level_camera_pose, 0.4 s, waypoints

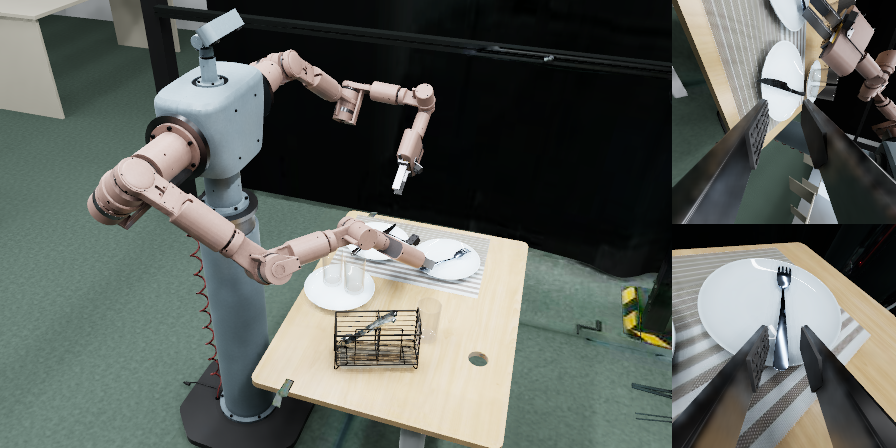R 265 1082 1382, 72 61 32, 54 -21 -82, 30. L 201 1005 1676, -34 55 -76, -24 -83 -50, 30. Camera 1123, 0 56 83, 100 0 0
R566770596572561532554479418030 L550751669466555424476417450030

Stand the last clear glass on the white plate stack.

R566767596572561533555479419059
